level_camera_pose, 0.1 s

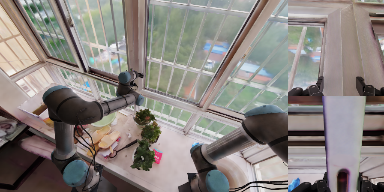R 959 882 409, 18 89 41, 92 0 -39, 51. L -26 668 878, 30 50 81, -94 0 34, 64. Camera 1431, 2 74 67, 100 -3 0
R740720352518589541592500461051 L493667469530550581406500534064

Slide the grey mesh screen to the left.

R740727352517590540592500461011 L493667469530550581406500534063
